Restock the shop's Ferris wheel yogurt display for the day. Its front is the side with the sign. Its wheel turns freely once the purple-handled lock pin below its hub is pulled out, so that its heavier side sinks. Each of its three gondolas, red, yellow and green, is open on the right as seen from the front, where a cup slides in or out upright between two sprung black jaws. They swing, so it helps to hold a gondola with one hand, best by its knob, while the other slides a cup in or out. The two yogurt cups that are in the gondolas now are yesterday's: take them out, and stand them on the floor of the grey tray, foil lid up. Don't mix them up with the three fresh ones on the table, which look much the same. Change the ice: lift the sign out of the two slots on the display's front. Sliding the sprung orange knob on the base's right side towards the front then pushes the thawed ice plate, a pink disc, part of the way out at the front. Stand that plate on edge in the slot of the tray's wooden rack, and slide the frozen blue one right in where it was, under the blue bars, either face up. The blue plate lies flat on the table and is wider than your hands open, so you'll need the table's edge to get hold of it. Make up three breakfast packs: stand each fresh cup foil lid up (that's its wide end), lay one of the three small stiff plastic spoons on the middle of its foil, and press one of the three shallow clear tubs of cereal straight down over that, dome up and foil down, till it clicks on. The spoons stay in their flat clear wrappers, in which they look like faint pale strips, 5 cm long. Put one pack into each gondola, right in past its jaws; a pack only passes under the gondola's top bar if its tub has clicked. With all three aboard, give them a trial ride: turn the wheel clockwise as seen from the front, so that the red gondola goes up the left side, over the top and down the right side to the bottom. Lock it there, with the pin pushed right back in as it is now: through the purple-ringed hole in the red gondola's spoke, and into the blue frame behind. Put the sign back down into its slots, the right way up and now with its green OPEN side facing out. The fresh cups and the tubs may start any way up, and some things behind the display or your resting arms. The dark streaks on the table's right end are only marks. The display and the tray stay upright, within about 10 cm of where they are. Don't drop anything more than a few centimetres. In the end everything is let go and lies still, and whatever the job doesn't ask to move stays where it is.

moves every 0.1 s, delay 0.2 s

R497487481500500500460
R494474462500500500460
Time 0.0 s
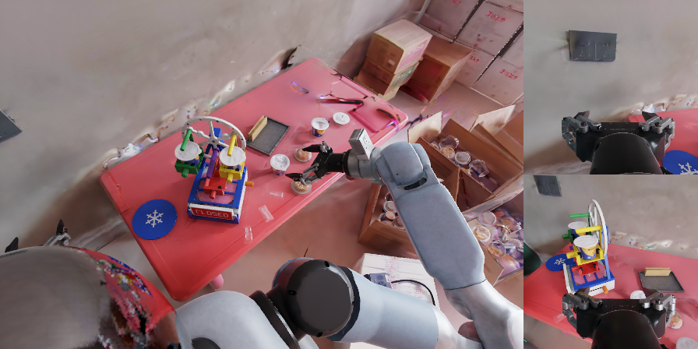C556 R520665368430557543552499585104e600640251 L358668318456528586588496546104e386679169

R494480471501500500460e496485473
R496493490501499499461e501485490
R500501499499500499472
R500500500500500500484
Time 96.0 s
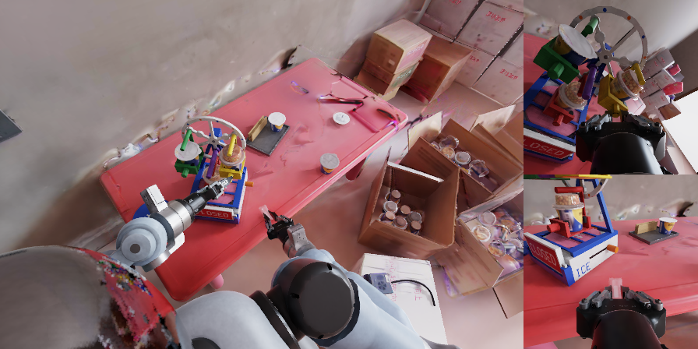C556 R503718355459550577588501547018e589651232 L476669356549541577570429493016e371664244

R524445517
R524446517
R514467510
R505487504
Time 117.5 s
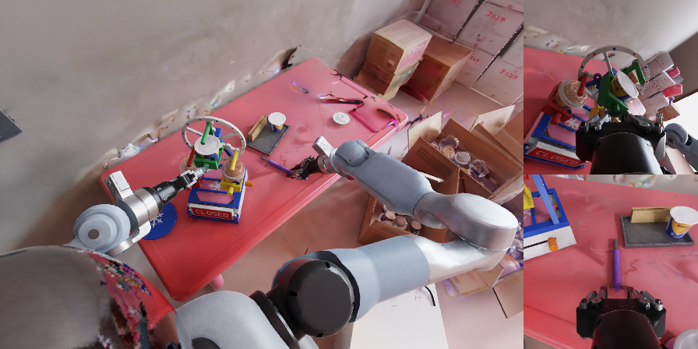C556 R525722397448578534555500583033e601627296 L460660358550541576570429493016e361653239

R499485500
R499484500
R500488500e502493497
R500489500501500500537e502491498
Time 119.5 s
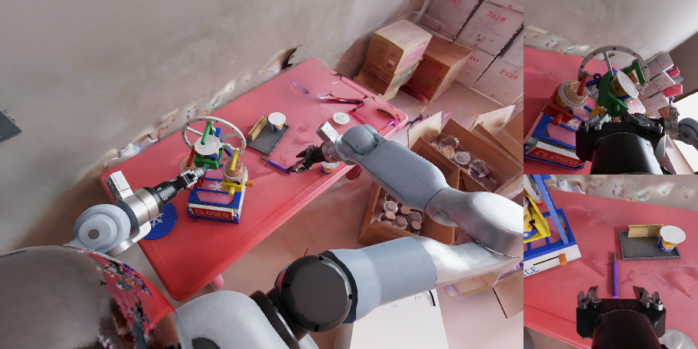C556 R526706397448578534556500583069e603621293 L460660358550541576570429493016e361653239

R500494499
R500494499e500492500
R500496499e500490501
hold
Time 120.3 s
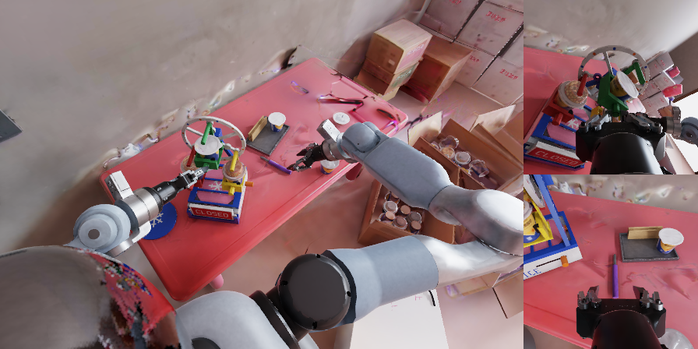C556 R526703396448579534556500583069e603619292 L460660358550541576570429493016e361653239

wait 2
R492494495502499503500e502504493
R470478481507495512500e505514475
R442457461512491523500e506530454
R418436444517488530500e502546442
R408420436520486534500e494556443
R417418439518487532500e488554454
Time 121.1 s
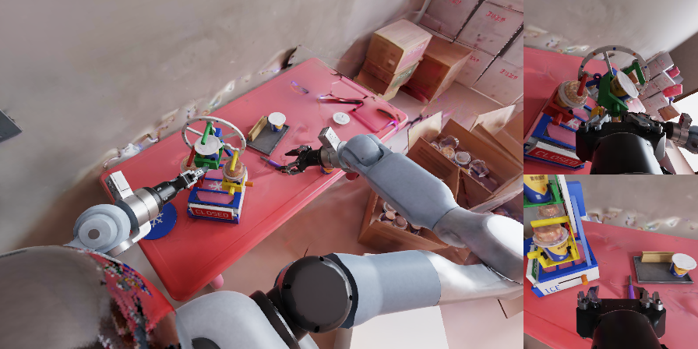C556 R510691387430560539549500587069e604626281 L460660358550541576570429493016e361653239

R446440457512491522500e488539472
R476472480506496509500e494517489
R495494495
hold
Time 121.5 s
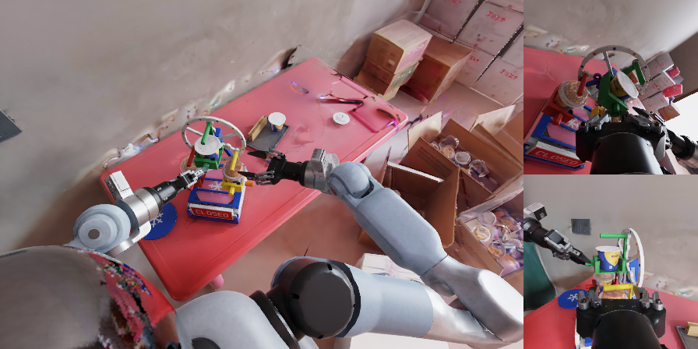C556 R484664367409522536536497593069e601643265 L460660358550541576570429493016e361653239

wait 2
R488490504500501504500e499505507
R465470508500503511500e496513522
R458464506500502512500e495514526
R475479499501500506500e497508515
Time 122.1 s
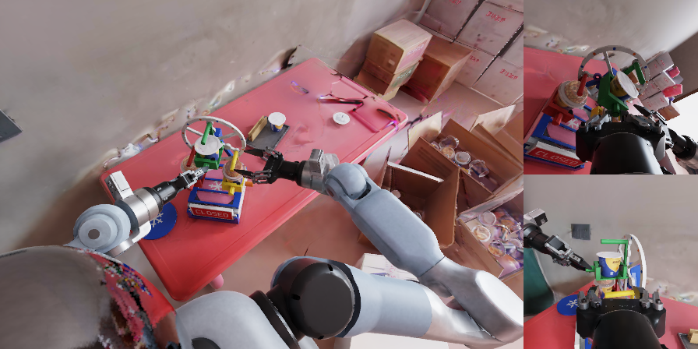C556 R480660368409517538538498592069e601645266 L460660358550541576570429493016e361653239

R493495499
hold
hold
hold
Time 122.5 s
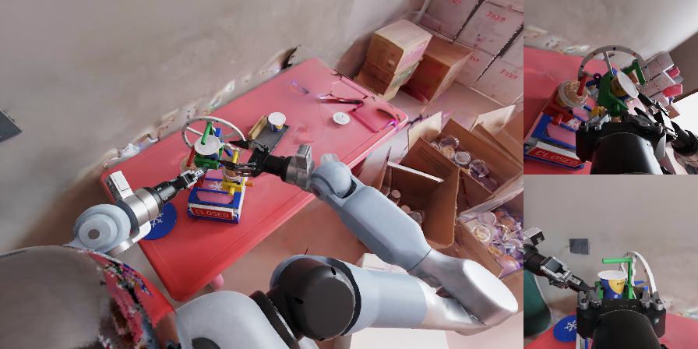C556 R472653369408510539539501592069e600648271 L460660358550541576570429493016e361653239

hold
R496500501
R492500502
R489500502
R490500502
R491500501
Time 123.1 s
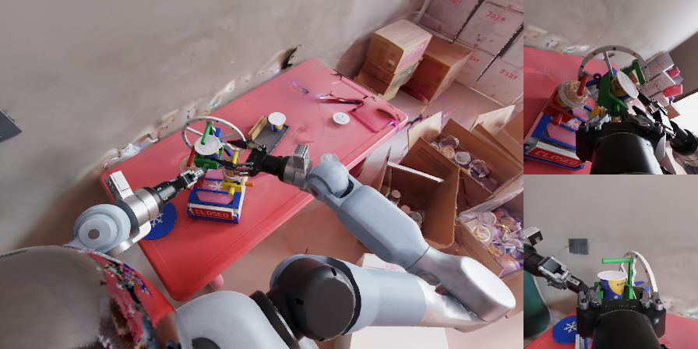C556 R470653369409510539540501592069e600648273 L460660358550541576570429493016e361653239

R492500501
R493500501
R493500501
R494500501
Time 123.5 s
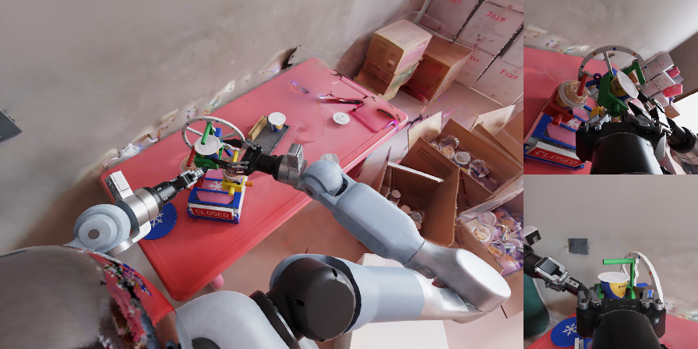C556 R467654370409510539539501592069e600648277 L460660358550541576570429493016e361653239

R495500501
R495500501
R495500502
R495500502
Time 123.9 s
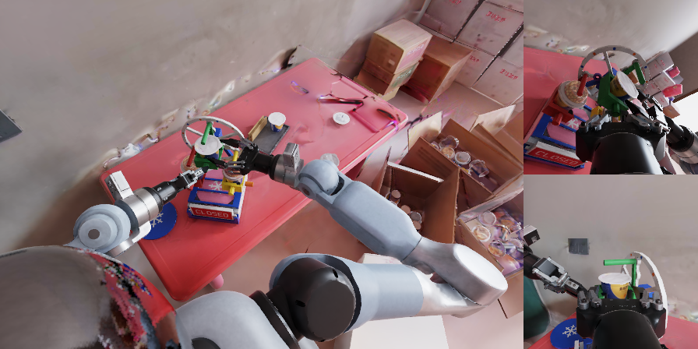C556 R464654371408510539539501592069e599648279 L460660358550541576570429493016e361653239

R495501502
R495501502
R495501502
R496500502
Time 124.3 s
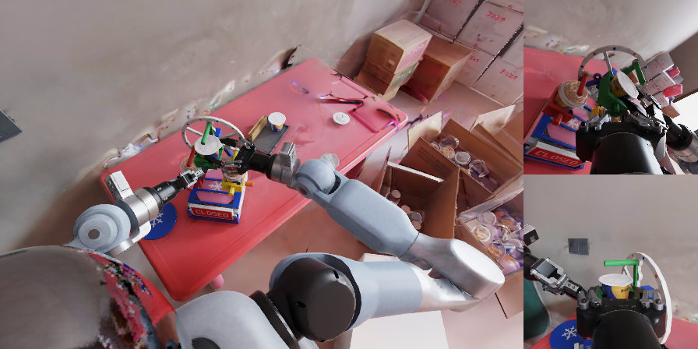C556 R462654371408510539539500592069e599647282 L460660358550541576570429493016e361653239

R496501502
R497501502
R499500501499500500460
R500500501499500500460
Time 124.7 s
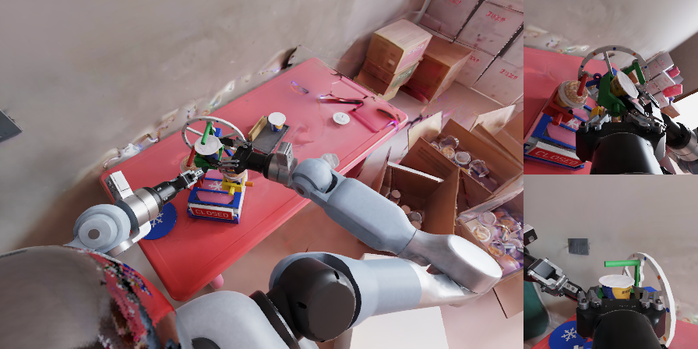C556 R461654371408510539539500592069e599647284 L460660358550541576570429493016e361653239

R500500501500500500460
R500500500500500500460
R500500500500500500460
hold
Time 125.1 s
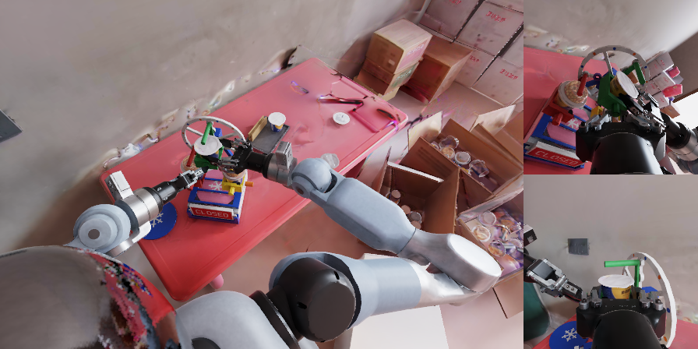C556 R460654372408510539539501592059e599647284 L460660358550541576570429493016e361653239

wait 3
R506500500
R512499499
R516500499
R516500499
R516500499
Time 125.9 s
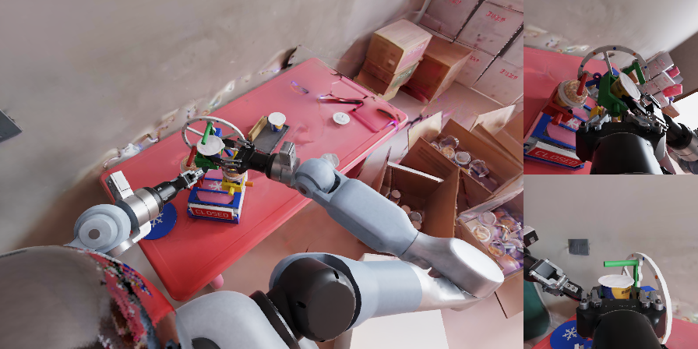C556 R463653371408510539539501592059e599647281 L460660358550541576570429493016e361653239

R516500499
R516500499
R512500500
R520490498
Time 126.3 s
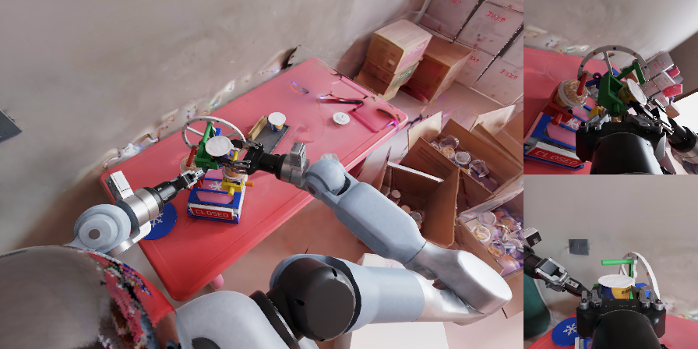C556 R469653370408510539539501592059e600648275 L460660358550541576570429493016e361653239

R531480496
R537474493
R536474489
R534474487
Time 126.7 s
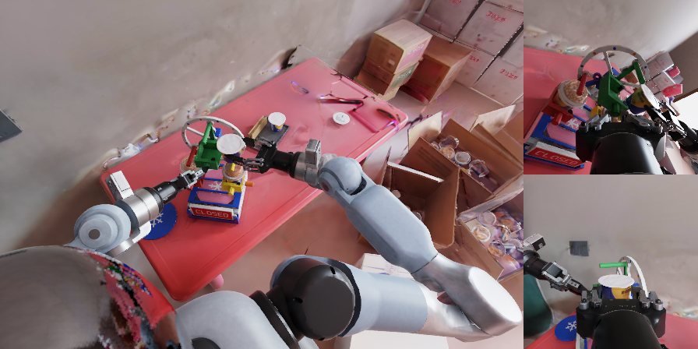C556 R479648369408510538539502592059e600648267 L460660358550541576570429493016e361653239

R534474487
R520484492
R507494498
hold
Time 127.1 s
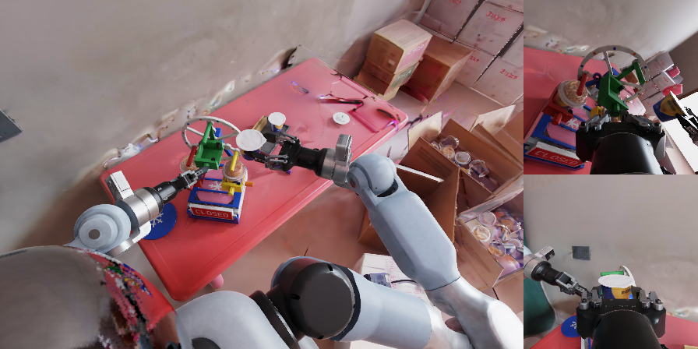C556 R492639364408510539539501592059e599647255 L460660358550541576570429493016e361653239

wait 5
R503502506e500502503
R510508521500504502490e498509506
R519517542501510504490e494518511
R526528558500514506490e491526516
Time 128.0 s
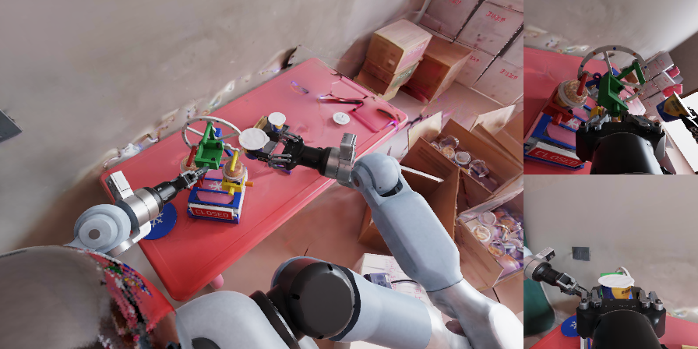C556 R493638365409509539540501592059e598648255 L460660358550541576570429493016e361653239

R529540569499516506490e487532522
R528554576498517505490e484535529
R522565576497517504490e481536534
R514574572497516502490e479534537
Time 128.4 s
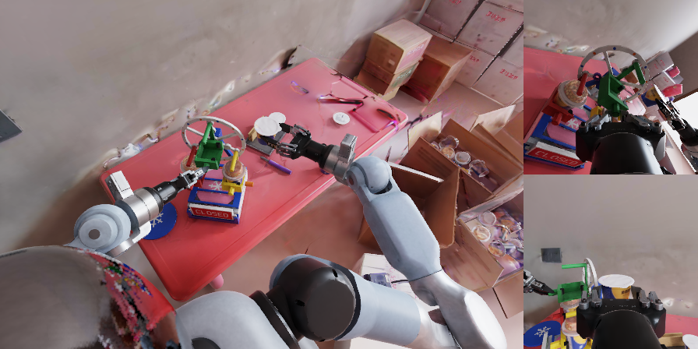C556 R503651389418503557557504582059e594658262 L460660358550541576570429493016e361653239

R505578566497513500490e477531539
R497577558497511498490e476527540
R491571550498510496490e476522539
R487561541499507495490e478516535
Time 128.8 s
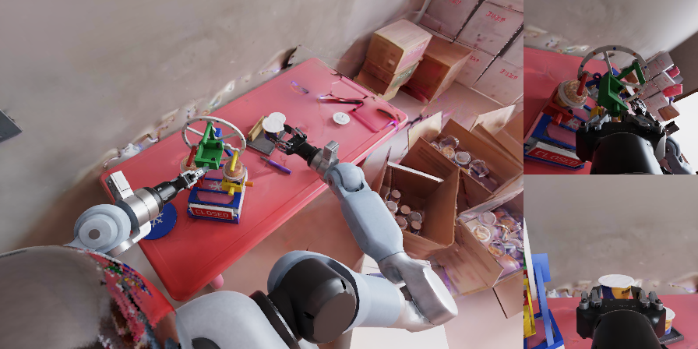C556 R507680416431504572572508569059e586671275 L460660358550541576570429493016e361653239

R487548532500505494490e482511531
R490535524500504495490e486507524
R493520514500502497490e491504515
R498508507e496501507
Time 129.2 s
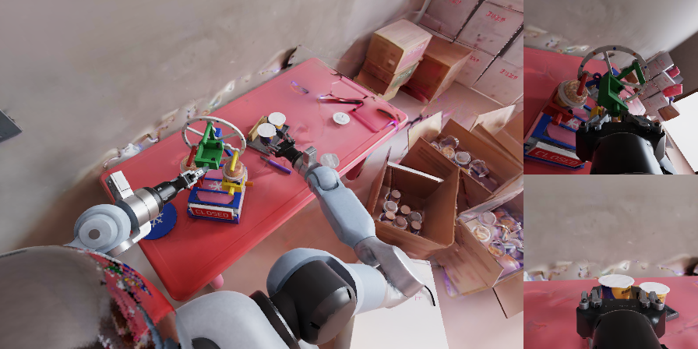C556 R502703431439509579579503561059e578678288 L460660358550541576570429493016e361653239

R501501503
R501499502
hold
hold
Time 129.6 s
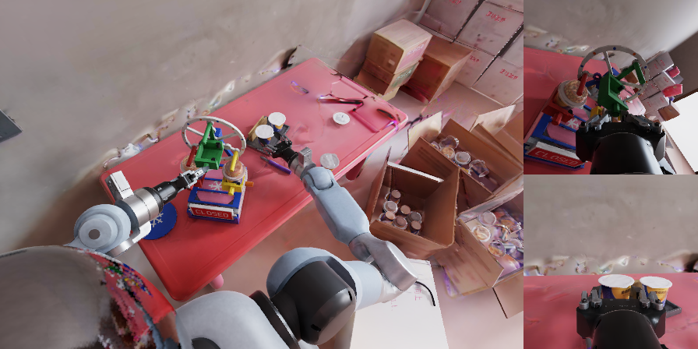C556 R501706433440510579580502560059e576679291 L460660358550541576570429493016e361653239

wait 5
R500506500 L499500500
R500512500 L498500500
R500517499 L498500499
R500512499
R500507499
R499505499
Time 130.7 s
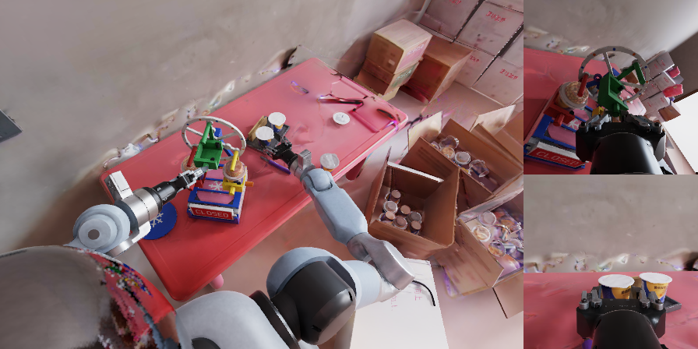C556 R501710434440510579580501560059e575679291 L460660358550541576570429493016e361653239

R499504499500499500519
R499503499500499500519
R499503499500500500517
R499502499500500500505 L502500499
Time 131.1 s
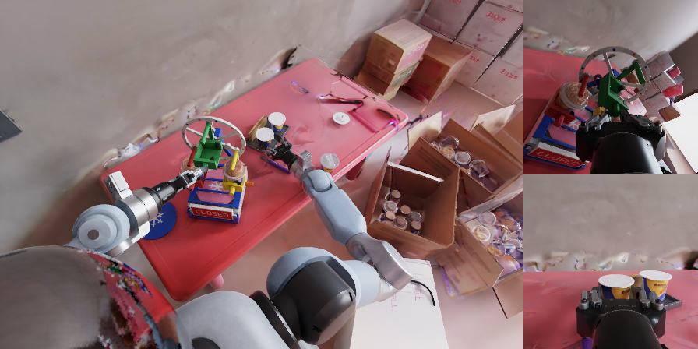C556 R501711434440510579580501560066e574680291 L459660358549541576570429493016e361653239

R499503499 L502500499
R500502499
R500503498
R500503498
R499502498
R503502494
R507501489
R509501487
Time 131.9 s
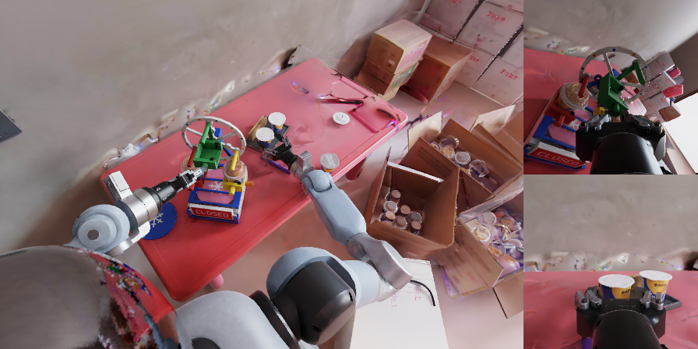C556 R501711434440509579580500560077e574680291 L459660358549541577570429493016e361653239

R508500486
R507500487
R507500488
R505500490
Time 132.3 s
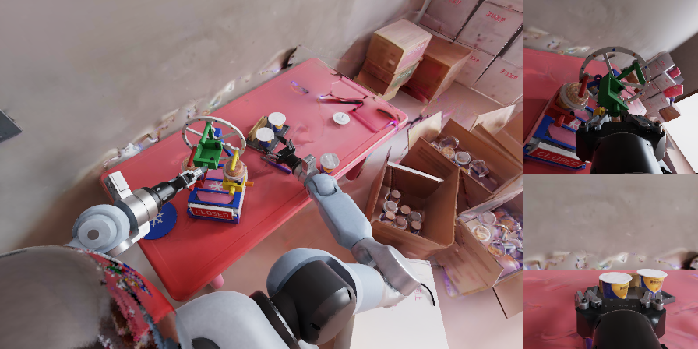C556 R505711429440510579580500560077e577679287 L459660358549541577570429493016e361653239

R504499492
R503497492
R504496492
R504497493
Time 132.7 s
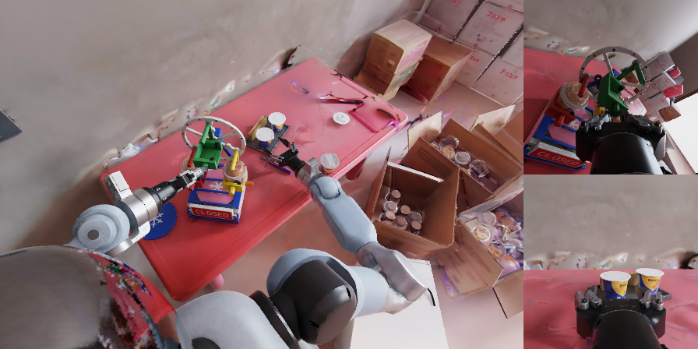C556 R507710426440510579580500560077e579677284 L459660358549541577570429493016e361653239

R503498494
R502498494
R503498495
R503498495
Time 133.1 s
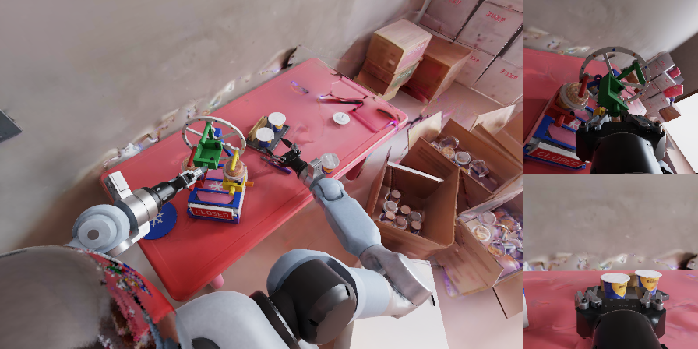C556 R508709424440509579580500560077e581676282 L459660358549541577570429493016e361653239

R502498495
R502498495
R502499496
R501499497499500500520
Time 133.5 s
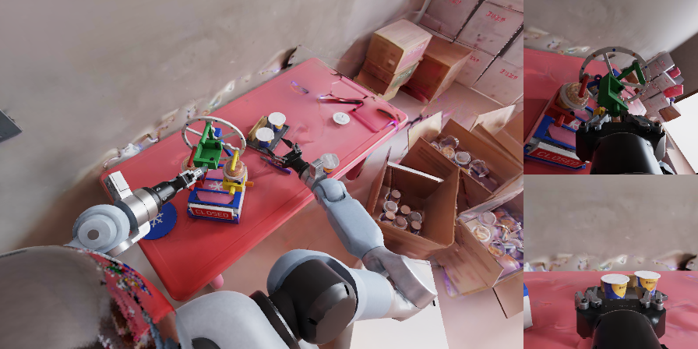C556 R509707423440509579580500560077e582675280 L459660358549541577570429493016e361653239

R500497498499500500520
R500496499499500500515
R500495499
R500496499
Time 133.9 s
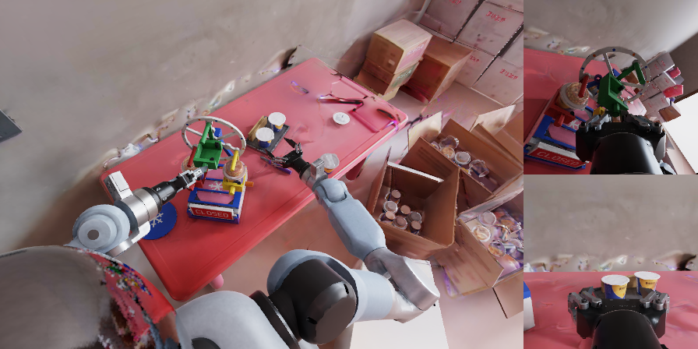C556 R510706422440510579580501560094e583675280 L459660358549541577570429493016e361653239

R500496499
R500498499
hold
hold
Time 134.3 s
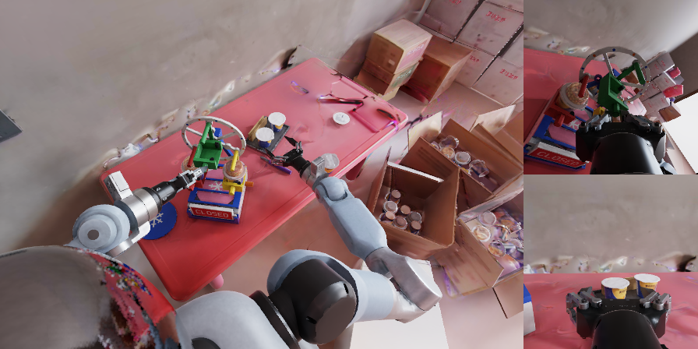C556 R510704422440510579580501560096e583674279 L459660358549541577570429493016e361653239

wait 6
R509499508501502499500e498502502
R534494529503506496500e491508508
R568490554505513493500e483515516
R600488569505519493500e476519524
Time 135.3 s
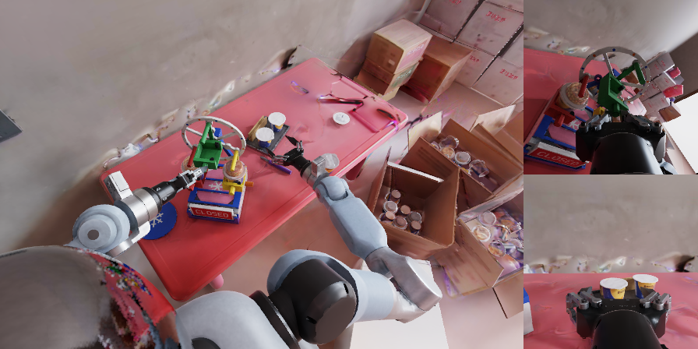C556 R512704424441511580581499559096e582675281 L459660358549541577570429493016e361653239

R619496567501523496500e470520529
R627509554497525500500e467519532
R616524536494524504500e467516532
R593536520492520507500e469512530
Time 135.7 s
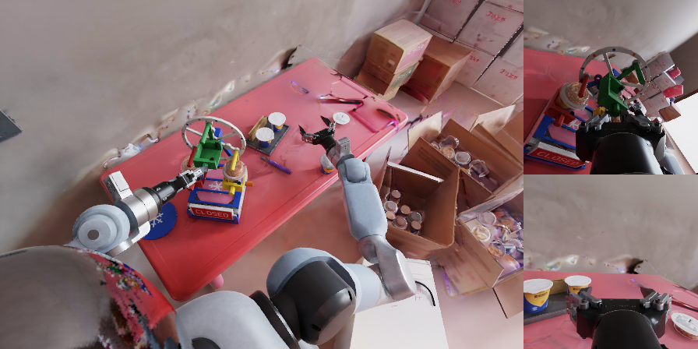C556 R551701449465511593593489536096e573681290 L459660358549541577570429493016e361653239

R563539509492515509500e475508525
R534529504494509507500e484504516
R511514501497503504500e493502507
R502503500
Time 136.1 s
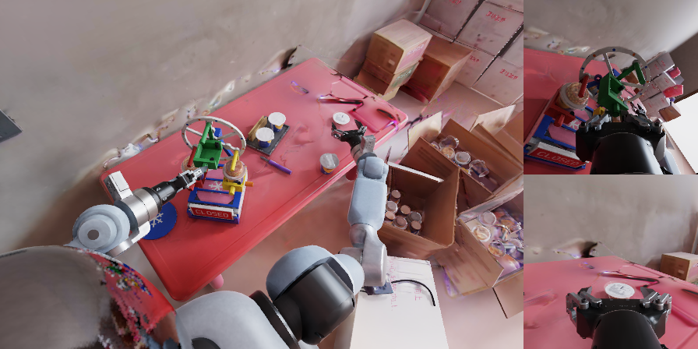C556 R584712457488519597599499513096e563686300 L459660358549541577570429493016e361653239

hold
hold
hold
hold
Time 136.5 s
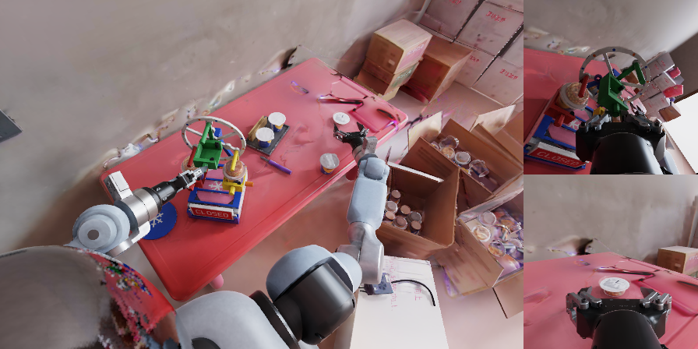C556 R586714457489521597599501511096e561686302 L459660358549541577570429493016e361653239

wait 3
R499502506
R498503512
R498504515
R498505514
R499505509
R499505510
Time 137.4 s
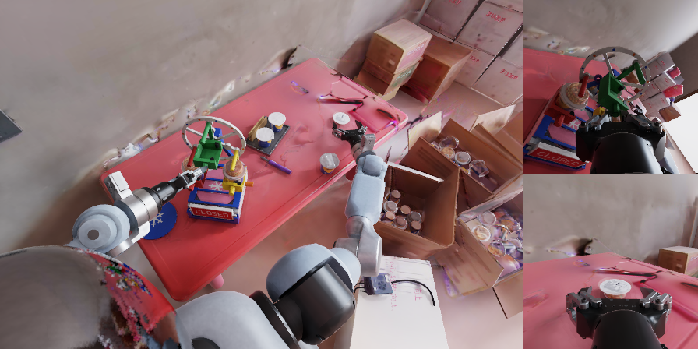C556 R585715462489520597599501511096e560684306 L459660358549541577570429493016e361653239

R499505512
R498505514
R498507514
R499505510
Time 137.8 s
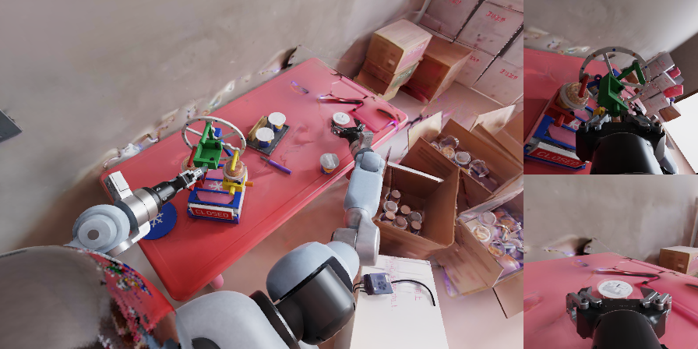C556 R585717466489520597599501511096e559681312 L459660358549541577570429493016e361653239

R500503504499500499460
R500502500500500499460
R500501500500500500460
R501501500500500500460
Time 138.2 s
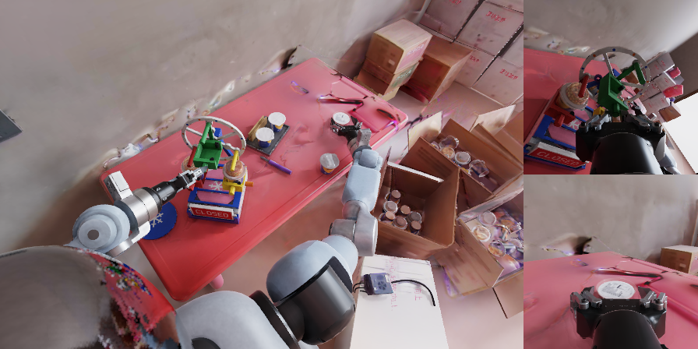C556 R584718470489520597599501511083e558679316 L459660358549541577570429493016e361653239

R500500500500500500460
R500500500500500500460
R500489500
R500478500
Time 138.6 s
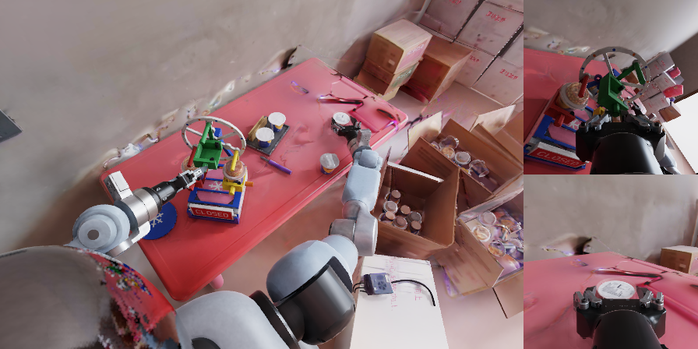C556 R584718470489520597599501511080e558679316 L459660358549541577570429493016e361653239

R500473496499502492490
R498475491498504484490
R493477487499504481490
R491474488499503481490
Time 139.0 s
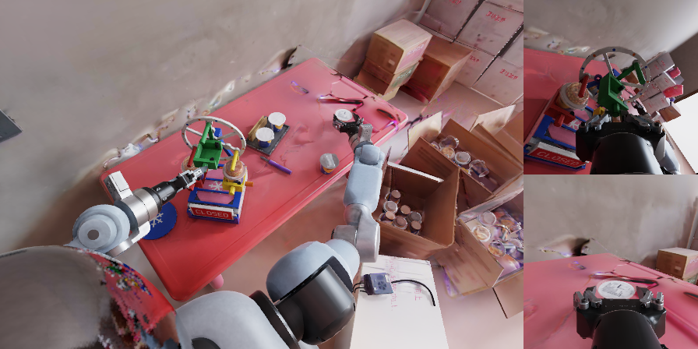C556 R585712468493523597600495508080e560681312 L459660358549541577570429493016e361653239

R491476488498503482490
R492474489499504482490
R492477488498504482490
R491478488498503482490
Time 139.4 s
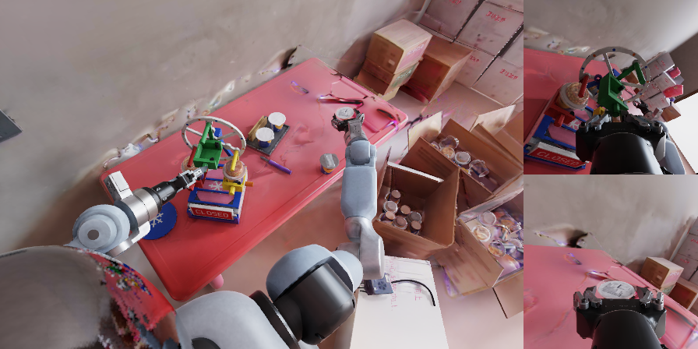C556 R584704463506527596595469502080e562685302 L459660358549541577570429493016e361653239

R492476488498503482490
R492478488498504482490
R492477488498504481490
R492477488498504482490
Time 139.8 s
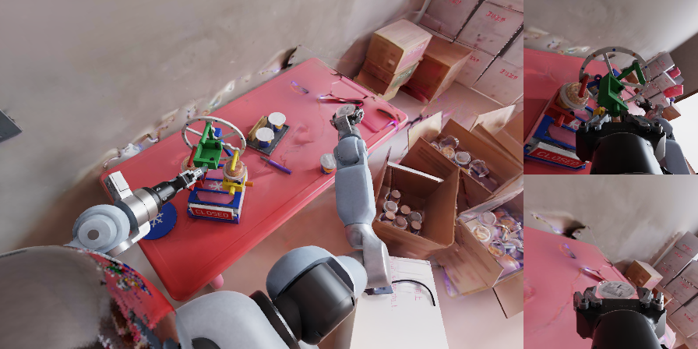C556 R583696458519527594584446498080e565685297 L459660358549541577570429493016e361653239

R493476489498503482490
R492477489498503482490
R493477488498504482490
R492479488498504482490e485512498
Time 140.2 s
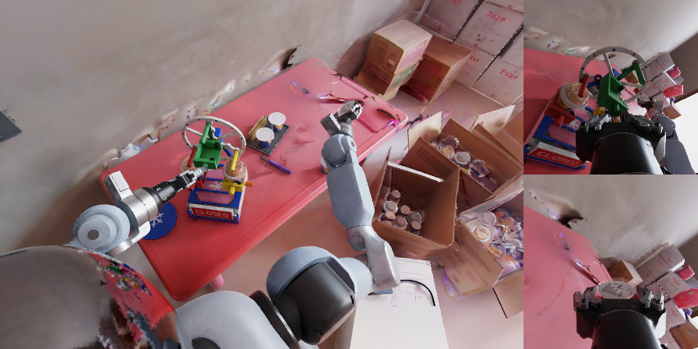C556 R581688453532524592567426495080e568684295 L459660358549541577570429493016e361653239

R493478488498504482490e456530498
R492482488498504485490
R494477489499504485490
R495476488499505483490e469515500
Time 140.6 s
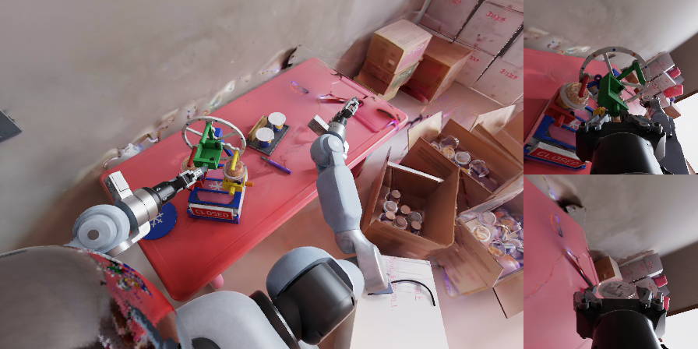C556 R580680448543517588544410495080e561688294 L459660358549541577570429493016e361653239

R496487493499503491490e479510500
R496496499
R501496500
R500497500
